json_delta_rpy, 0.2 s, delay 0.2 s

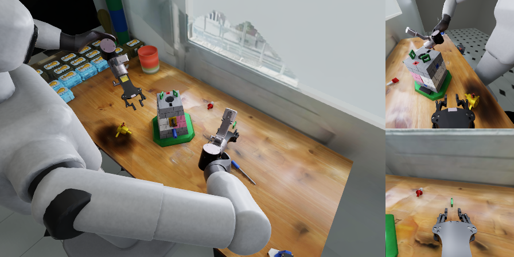R 564 -189 31, 89 22 -41, 24 -97 0, 34. L 341 156 110, -14 -76 -64, -98 18 1, 29. Camera 49 -447 735, 45 43 -78, 69 -73 0

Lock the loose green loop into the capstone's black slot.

{"right": {"position": {"x": 3.9, "y": 0.6, "z": -1.2}, "rotation": {"roll": 0.1, "pitch": 0.1, "yaw": 0.6}, "grip": 0.25}}
